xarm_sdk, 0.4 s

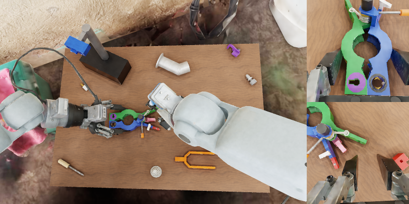R 339 -139 148, 27 27 -92, 78 -63 4, 29. L 318 -20 113, 6 -76 -64, -100 -8 0, 63. Camera 147 -199 967, 26 11 -96, 3 -99 -11
right.set_servo_cartesian([339.5, -139.1, 148.1, 177.5, -22.4, 52.2])
right.set_gripper_position(241)
left.set_servo_cartesian([318.4, -19.5, 112.8, 179.8, -49.9, -85.3])
left.set_gripper_position(531)

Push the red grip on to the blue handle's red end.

right.set_servo_cartesian([344.5, -151.3, 153.0, 175.8, -24.8, 36.1])
right.set_gripper_position(356)
left.set_servo_cartesian([318.1, -19.6, 112.8, 179.8, -49.9, -85.3])
left.set_gripper_position(412)
